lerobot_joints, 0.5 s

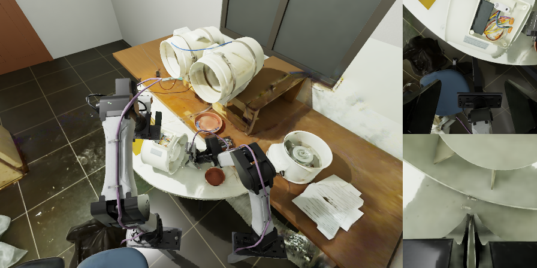R joints 29 122 62 17 -53 -37, 339 119 -14, 0 91 -41, 100 0 0, 4. L joints 12 85 109 -87 6 9, 274 254 281, 46 0 -89, 2 -100 2, 87. Camera -120 34 827, 62 2 -78, 6 -100 2
{"right_j1.pos": 29.0, "right_j2.pos": 122.3, "right_j3.pos": 62.2, "right_j4.pos": 16.9, "right_j5.pos": -52.8, "right_j6.pos": -36.6, "right_grip.pos": 5, "left_j1.pos": 11.7, "left_j2.pos": 85.5, "left_j3.pos": 109.3, "left_j4.pos": -87.2, "left_j5.pos": 5.8, "left_j6.pos": 9.0, "left_grip.pos": 100}

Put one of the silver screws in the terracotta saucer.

{"right_j1.pos": 26.9, "right_j2.pos": 116.5, "right_j3.pos": 59.1, "right_j4.pos": 16.1, "right_j5.pos": -53.2, "right_j6.pos": -36.7, "right_grip.pos": 0, "left_j1.pos": 11.7, "left_j2.pos": 85.5, "left_j3.pos": 109.3, "left_j4.pos": -87.2, "left_j5.pos": 5.8, "left_j6.pos": 9.0, "left_grip.pos": 100}
